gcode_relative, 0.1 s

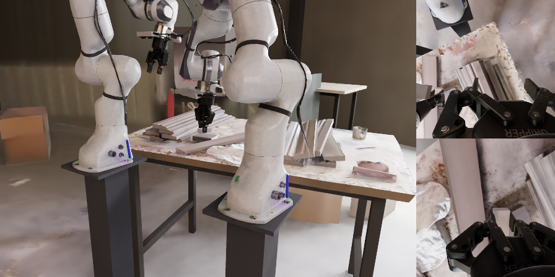R 381 145 67, -10 4 -99, 42 91 -1, 29. L 363 409 304, -28 9 -95, 31 95 0, 88. Camera -807 -624 425, 82 51 -27, 53 -85 1

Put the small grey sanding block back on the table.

T1 G91 G1 X-9.7 Y5.6 Z-0.4 A0.0 B0.0 C0.0 S0.0
